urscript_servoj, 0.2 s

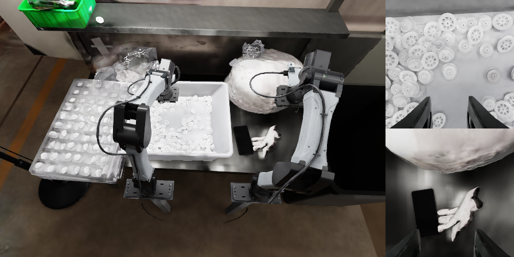R joints -14 78 98 -85 -6 -12, 276 -280 306, 44 0 -90, -1 -100 -1, 46. L joints -9 103 82 -51 -1 -8, 399 167 122, 31 -3 -95, -2 -100 3, 32. Camera -178 38 901, 48 1 -88, 4 -100 0
servoj([-0.2378, 1.3636, 1.7161, -1.4778, -0.1102, -0.2108]) # right
rq_move(136) # right
servoj([-0.1640, 1.7913, 1.4311, -0.8908, -0.0247, -0.1478]) # left
rq_move(171) # left

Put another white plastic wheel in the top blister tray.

rq_move(135) # right
servoj([-0.2606, 1.8519, 1.4434, -0.8705, -0.0820, -0.2570]) # left
rq_move(168) # left
